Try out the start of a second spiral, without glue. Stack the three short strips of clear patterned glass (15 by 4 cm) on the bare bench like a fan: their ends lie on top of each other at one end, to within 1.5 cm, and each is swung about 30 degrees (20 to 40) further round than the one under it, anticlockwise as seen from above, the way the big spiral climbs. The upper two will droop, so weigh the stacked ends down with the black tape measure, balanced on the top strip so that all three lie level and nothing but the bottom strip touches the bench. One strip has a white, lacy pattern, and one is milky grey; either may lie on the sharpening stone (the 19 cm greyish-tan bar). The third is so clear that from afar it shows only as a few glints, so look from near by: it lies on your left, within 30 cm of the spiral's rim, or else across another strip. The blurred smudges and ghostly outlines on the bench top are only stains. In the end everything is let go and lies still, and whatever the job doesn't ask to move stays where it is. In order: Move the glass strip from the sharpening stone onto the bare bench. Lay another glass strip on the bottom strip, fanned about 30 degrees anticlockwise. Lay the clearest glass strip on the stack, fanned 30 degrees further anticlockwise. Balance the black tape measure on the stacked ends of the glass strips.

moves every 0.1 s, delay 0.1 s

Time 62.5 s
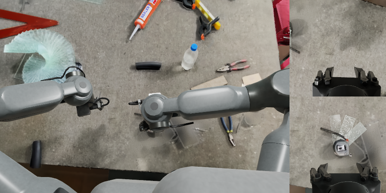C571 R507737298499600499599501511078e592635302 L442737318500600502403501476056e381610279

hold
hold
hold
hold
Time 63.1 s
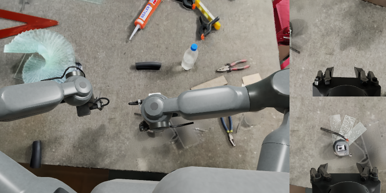C571 R507737298499600499599501511078e592635302 L442737318500600502403501476056e381610279

done
